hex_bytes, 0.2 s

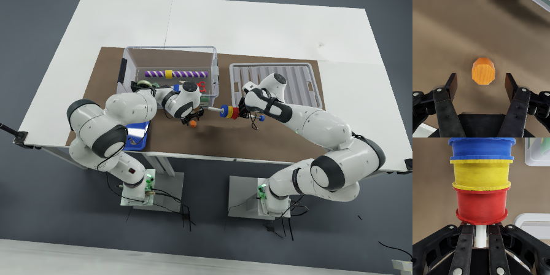R 192 1037 590, -40 92 -1, -4 -1 100, 16. L -68 1122 583, -1 100 -1, 87 1 49, 68. Camera 1171, 1 92 39, 100 -1 0

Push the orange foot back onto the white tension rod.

800800800800800800FEB8097FD8778008008003AC
